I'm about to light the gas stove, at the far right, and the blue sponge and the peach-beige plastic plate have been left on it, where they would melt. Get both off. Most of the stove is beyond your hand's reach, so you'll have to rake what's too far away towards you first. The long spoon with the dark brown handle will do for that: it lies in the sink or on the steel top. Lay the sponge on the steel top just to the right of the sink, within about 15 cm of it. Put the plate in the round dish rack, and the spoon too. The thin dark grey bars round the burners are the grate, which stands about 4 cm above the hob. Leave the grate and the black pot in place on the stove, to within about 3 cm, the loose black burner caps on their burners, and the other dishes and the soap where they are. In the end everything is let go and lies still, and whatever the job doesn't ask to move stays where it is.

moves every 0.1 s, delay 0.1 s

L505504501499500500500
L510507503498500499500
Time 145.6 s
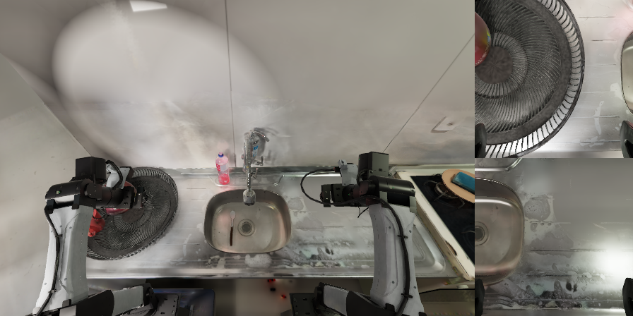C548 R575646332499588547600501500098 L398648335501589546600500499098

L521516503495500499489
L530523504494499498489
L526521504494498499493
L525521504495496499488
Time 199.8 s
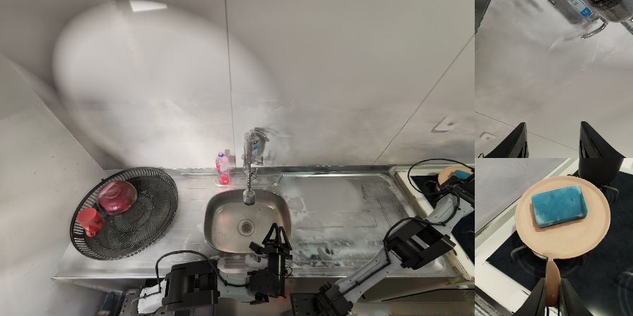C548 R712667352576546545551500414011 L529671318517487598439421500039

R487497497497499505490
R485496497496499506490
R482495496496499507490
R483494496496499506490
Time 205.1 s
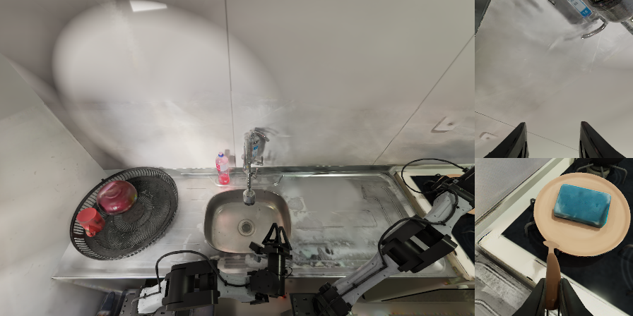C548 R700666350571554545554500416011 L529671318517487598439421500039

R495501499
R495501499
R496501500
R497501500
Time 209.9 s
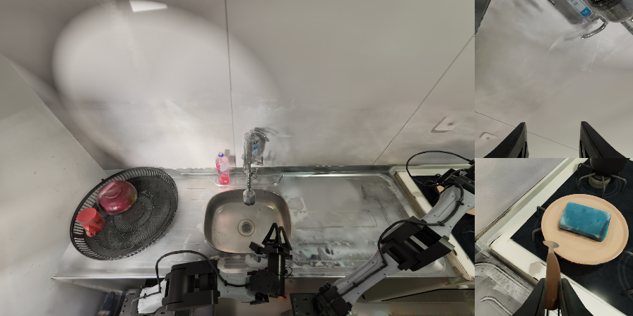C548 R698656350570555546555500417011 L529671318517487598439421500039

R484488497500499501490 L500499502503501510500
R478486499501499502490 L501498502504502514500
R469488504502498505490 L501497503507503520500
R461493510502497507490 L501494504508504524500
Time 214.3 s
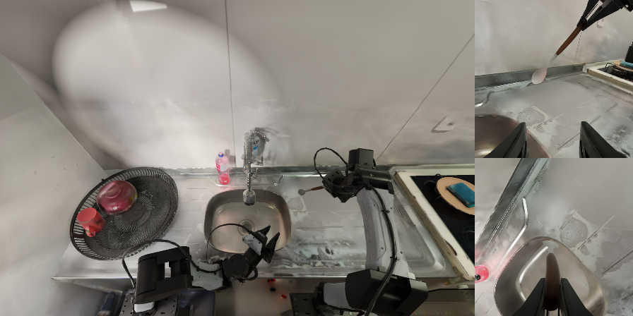C548 R574658349489586551559547434011 L524678318570493572570484430039

R463515469488498511490 L495496496514505514500
R466516470488498511490 L495496497513504512500
R465515467487498511490 L494497496514505513500
R465515466486498510490 L494497495514505513500
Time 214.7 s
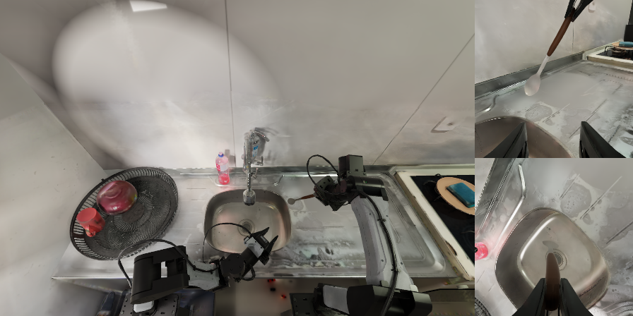C548 R564660342481587545557547432011 L523679317574496568568503426039

R468515467486498509490 L494496496513505512500
R468517465486498509490 L494496495514505512500
R468518464485499509490 L494497495515506512500
R471517468486499508490 L494497495514505511500
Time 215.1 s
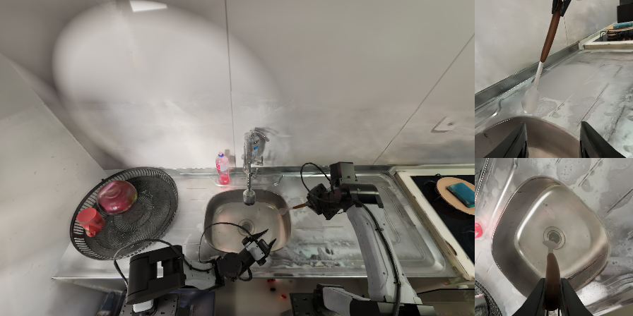C548 R555663333475589538556545430011 L521681315578499563562521424039

R472517470487500507490 L494497496513505510500
R475518474488500506490 L494495496512504508500
R476518475488500506490 L494494497511504507500
R483513483491501504490 L496493498508503504500
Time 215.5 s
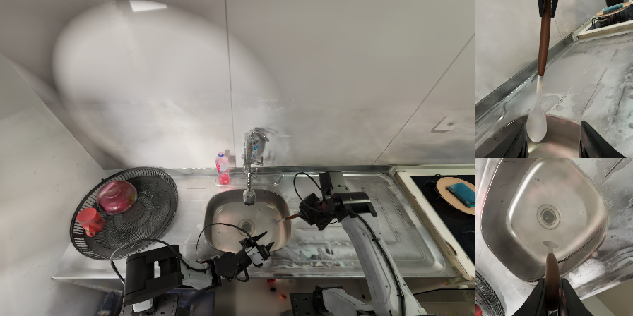C548 R548667325469590531555543428011 L520683314581502559554537424039

R486512487492501504490 L497492499506502502500
R486512489493501503490 L497491499504501501500
R486513490493500503490 L496491500504501500500
R487512491493500502490 L496491500503501500500
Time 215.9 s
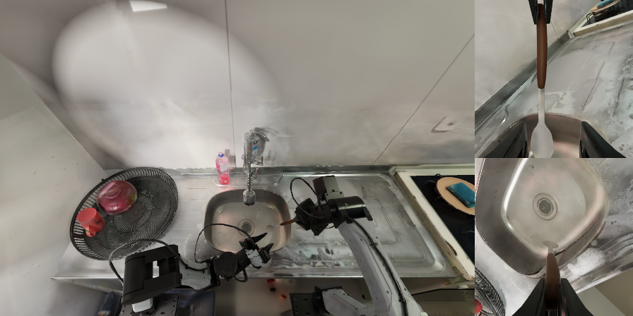C548 R544669322467590528553542427011 L520683313582503557550543425039

R490511492494500502490 L496491501503501499500
R490511493494500501490 L496491501
R491512494495500501490 L497490501
R491512495495500501490 L498491501
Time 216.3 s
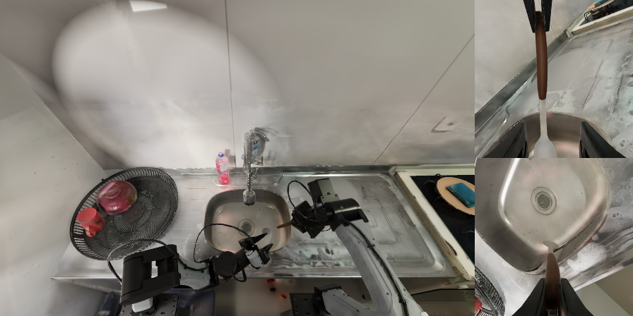C548 R541671320466590526553541426011 L519683313583504556549545425039

R494511495495500500490 L499492501
R495508496495500500490 L499495501
R497506496496500500490 L499497500
R498506496496500500490 L500497500
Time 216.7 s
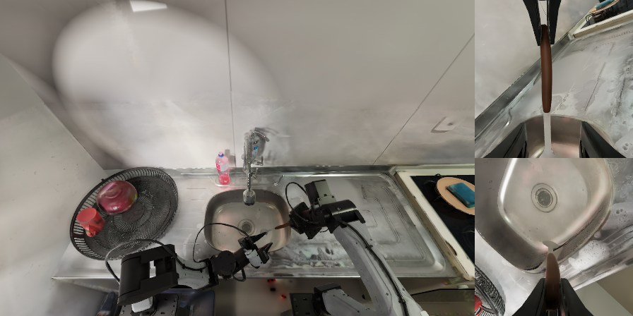C548 R539672320465590526553542426011 L519682313583502556549545426039

R498507496495500499490
R499507495495500499490
R499507496495500499490
R500507496495500499490
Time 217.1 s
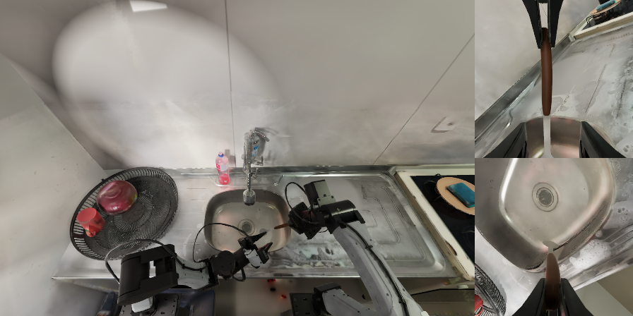C548 R539672320465590526552542426011 L519681313583501556550545426039

R500505497496500499490
R500503497
R500501498
hold
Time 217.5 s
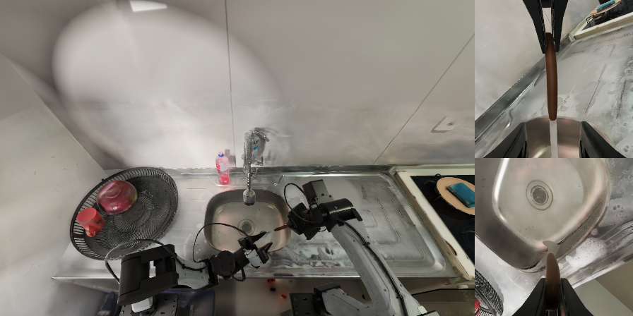C548 R538674319465591522553539424011 L519681313583501556550545426039

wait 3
L504501503
L507502506
L516504513
L522507518
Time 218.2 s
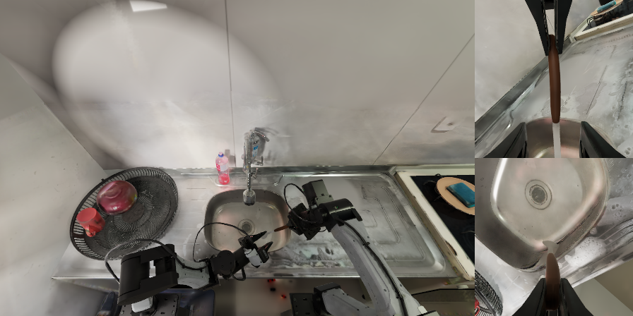C548 R538674319465591522553538424011 L520680314583500556550545426039

L521513516
L518519513499500504500
L516520510498501505500
L516520510498501505500
